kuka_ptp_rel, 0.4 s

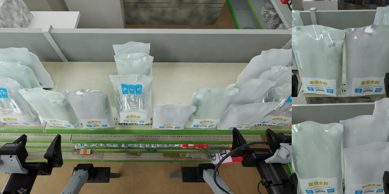R joints 2 56 132 -91 3 1, 107 -316 530, 97 -2 -25, -2 -100 0, 98. L joints 1 54 134 -92 1 0, 88 308 534, 98 0 -21, 0 -100 0, 98. Camera -7 7 988, 45 -1 -89, 0 -100 1

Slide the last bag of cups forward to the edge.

R: PTP_REL {A1 -0.54, A2 -0.44, A3 -0.11, A4 -0.12, A5 -0.44, A6 -0.16}
R: GRIP(98.2)
L: GRIP(98.2)
